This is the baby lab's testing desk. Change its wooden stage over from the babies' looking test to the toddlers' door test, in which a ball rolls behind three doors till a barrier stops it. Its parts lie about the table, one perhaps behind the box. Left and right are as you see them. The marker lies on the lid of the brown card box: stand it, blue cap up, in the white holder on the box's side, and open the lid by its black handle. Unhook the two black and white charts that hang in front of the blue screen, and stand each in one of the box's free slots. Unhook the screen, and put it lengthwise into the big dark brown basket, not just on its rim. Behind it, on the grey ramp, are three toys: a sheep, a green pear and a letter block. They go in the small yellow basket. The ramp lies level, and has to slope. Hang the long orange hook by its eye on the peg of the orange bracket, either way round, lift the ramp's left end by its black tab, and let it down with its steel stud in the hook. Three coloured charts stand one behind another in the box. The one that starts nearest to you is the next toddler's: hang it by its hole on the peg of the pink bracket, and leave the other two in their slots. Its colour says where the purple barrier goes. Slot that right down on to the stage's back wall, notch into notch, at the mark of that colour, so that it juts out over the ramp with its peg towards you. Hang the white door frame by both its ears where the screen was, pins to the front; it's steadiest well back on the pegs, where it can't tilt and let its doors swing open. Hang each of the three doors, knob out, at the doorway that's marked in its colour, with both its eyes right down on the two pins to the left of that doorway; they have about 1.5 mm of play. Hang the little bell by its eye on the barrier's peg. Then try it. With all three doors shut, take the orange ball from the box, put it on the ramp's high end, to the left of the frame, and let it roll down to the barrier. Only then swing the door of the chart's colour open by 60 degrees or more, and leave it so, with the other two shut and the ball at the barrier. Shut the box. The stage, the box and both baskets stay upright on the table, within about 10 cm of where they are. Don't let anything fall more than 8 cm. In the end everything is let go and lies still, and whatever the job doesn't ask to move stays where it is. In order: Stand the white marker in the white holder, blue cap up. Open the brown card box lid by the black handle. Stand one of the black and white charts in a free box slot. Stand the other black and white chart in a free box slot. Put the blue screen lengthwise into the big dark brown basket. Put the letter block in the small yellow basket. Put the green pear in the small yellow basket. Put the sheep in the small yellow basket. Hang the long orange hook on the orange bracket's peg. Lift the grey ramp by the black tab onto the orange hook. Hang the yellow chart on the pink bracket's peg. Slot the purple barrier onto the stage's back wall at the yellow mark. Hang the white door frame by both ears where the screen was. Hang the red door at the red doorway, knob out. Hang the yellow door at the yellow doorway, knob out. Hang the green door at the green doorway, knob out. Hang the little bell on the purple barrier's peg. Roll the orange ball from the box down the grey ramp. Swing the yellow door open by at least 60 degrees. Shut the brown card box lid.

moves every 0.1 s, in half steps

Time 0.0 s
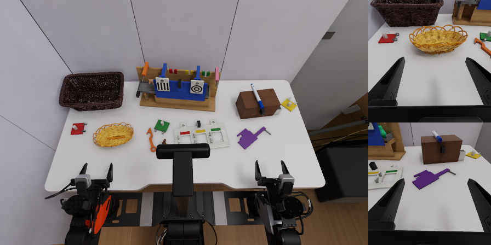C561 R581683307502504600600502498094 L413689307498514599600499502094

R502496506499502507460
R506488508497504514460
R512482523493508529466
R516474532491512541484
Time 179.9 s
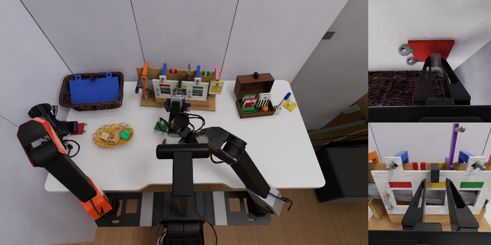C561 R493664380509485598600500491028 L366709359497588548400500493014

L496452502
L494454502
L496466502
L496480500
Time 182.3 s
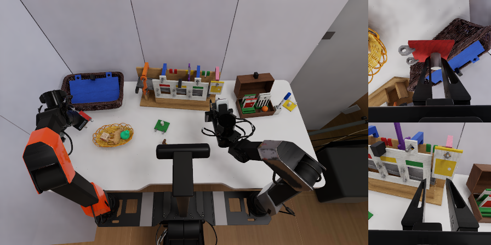C561 R532662364489513598599494512028 L386683358484582555427452549014

R647466447488494507500 L564462512505550537490
R645468443489496509500 L563464515506550539490
R638468442492498506500 L565468516506550539490
R636470440493502505500 L563472517504548540490
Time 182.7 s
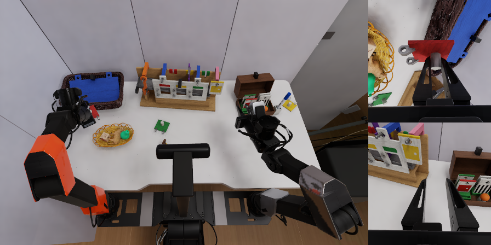C561 R558660354482524595598499519028 L398676361483576563466436568014

R610472442496502502500 L566476518505548542490
R588474447500504500500 L566478518504548540490
R558476462 L572486515502548540490
R539486475502504499500 L572492515500548541490
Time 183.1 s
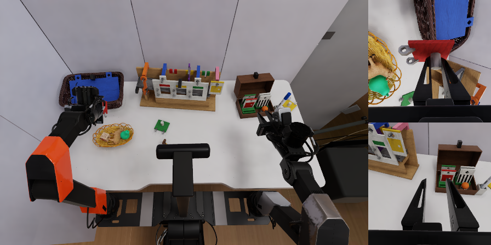C561 R572657346481526595598500519028 L412672365485570570512431571014

R517492489 L577496513500548541490
R509494496 L576500509500546541490
R502496499 L581506507498546542490
L584512504498546542490
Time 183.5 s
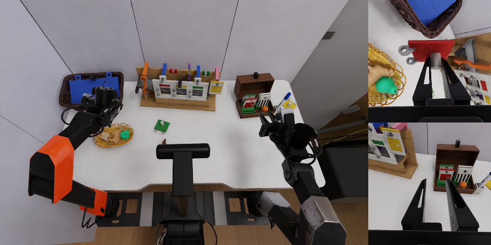C561 R574656345482526595598500519028 L425671366488566574550439562014

L588516504498548542490
L590520501498548542490
L595522503498546542490
L599524504501546543490
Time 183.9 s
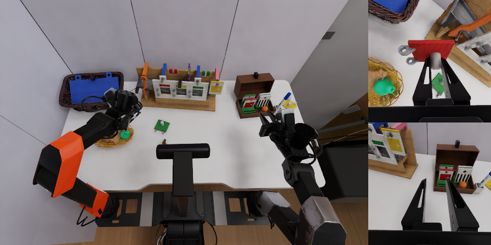C561 R574656345482526595598500519028 L444673366495563578587464535014

L607524511505548543490
L612522518509546542490
L609520528514540538490
L606520535515534535490
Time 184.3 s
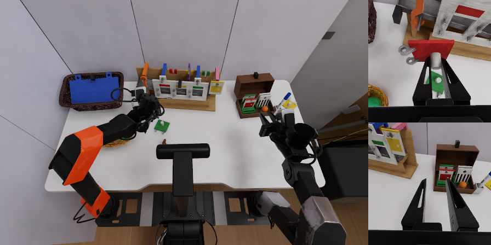C561 R574656345482526595598500519028 L465675370503555583599490503014

L585518542514524527490
L569518545512516519490
L538516549507506510490
L520514552
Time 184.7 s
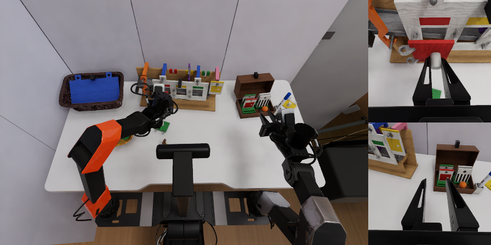C561 R574656345482526595598500519028 L476676379506550587600501492014

L509510546
L505510537
L503510518
L503510507
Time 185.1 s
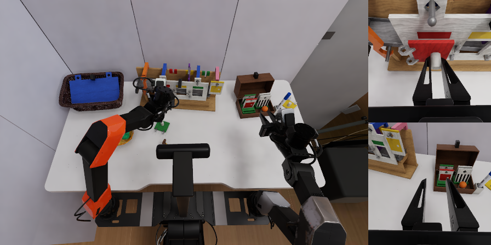C561 R574656345482526595598500519028 L477676384506550587600501493014

L503506501
L503504501
L503504501
L501506502
L501504502
L500504500
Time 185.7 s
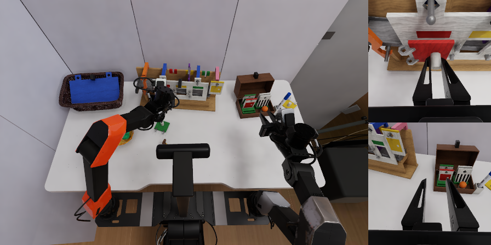C561 R574656345482526595598500519028 L477677385506550586600501493014

hold
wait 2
L506500508502502499490
L511500515
L509502520
